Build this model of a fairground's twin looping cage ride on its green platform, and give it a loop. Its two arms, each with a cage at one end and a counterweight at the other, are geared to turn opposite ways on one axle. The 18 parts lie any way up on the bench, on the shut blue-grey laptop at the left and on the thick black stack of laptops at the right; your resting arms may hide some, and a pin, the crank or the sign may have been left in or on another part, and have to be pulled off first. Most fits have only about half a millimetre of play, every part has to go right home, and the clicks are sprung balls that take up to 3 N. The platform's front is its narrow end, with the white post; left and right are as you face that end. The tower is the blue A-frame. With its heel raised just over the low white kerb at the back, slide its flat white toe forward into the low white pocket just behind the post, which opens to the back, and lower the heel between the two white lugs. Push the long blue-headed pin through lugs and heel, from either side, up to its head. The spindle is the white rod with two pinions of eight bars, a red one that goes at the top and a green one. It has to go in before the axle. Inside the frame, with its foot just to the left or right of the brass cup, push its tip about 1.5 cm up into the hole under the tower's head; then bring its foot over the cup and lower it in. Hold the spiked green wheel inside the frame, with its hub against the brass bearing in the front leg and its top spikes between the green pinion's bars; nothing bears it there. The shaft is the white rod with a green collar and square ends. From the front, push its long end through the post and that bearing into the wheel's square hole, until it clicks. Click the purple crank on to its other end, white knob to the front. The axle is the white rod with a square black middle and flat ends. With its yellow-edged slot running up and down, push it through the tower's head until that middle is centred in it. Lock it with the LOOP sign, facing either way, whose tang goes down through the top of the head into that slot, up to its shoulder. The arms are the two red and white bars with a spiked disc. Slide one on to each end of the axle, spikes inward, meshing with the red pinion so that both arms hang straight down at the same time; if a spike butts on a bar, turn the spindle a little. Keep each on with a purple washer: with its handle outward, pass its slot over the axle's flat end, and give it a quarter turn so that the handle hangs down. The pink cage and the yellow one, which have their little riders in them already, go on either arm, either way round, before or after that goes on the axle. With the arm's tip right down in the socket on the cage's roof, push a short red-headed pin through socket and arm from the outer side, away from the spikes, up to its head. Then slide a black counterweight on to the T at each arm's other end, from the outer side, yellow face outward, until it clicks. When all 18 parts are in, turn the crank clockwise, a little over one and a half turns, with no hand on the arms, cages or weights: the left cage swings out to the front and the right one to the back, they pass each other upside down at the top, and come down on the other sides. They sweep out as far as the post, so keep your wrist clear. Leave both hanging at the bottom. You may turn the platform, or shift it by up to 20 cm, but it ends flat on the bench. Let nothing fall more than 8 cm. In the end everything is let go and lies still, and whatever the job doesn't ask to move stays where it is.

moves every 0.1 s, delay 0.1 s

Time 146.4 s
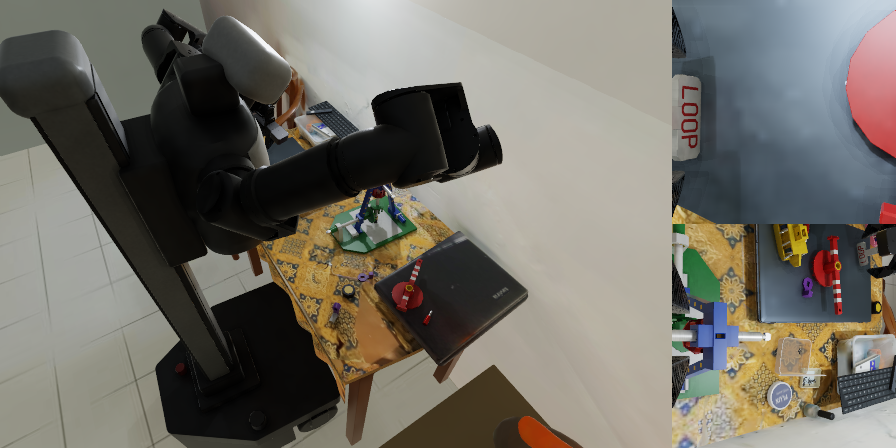C548 R538674454464571561586500551029e523580355 L422732546482597517430500428076e374619534

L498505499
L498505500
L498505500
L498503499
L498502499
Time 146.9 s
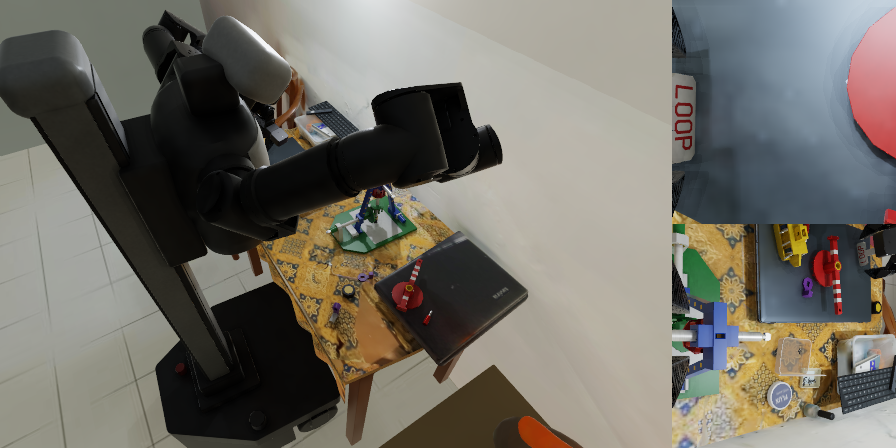C548 R538674454464571561586500551029e523580355 L422734546482597517430500428076e374620534

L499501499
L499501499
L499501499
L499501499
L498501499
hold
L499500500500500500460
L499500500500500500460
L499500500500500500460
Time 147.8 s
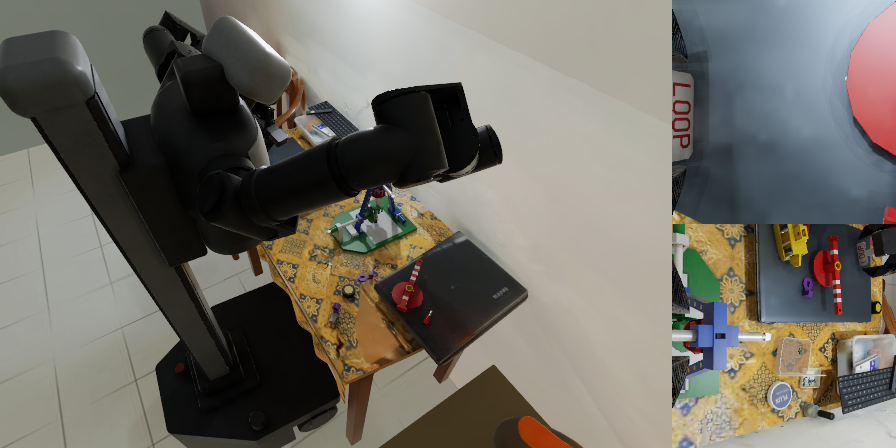C548 R538674454464571561586500551029e523580355 L421735546481597517430499428059e374620534

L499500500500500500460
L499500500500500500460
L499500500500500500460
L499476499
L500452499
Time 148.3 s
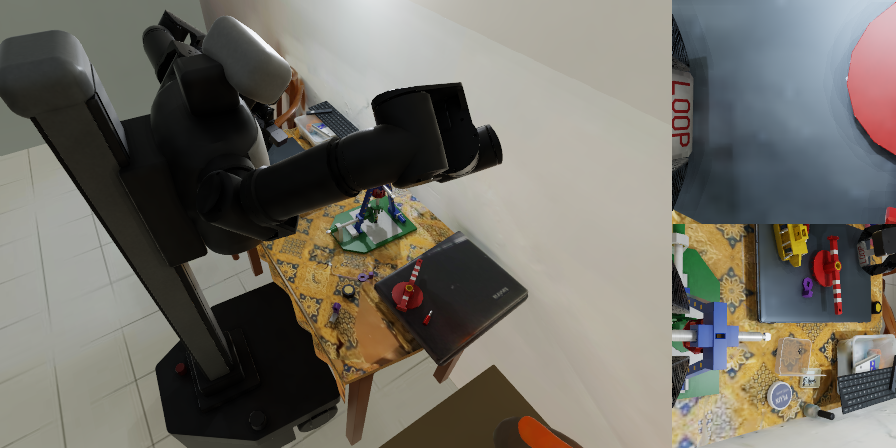C548 R538674454464571561586500551029e523580355 L421733546481597517430498428060e373619534

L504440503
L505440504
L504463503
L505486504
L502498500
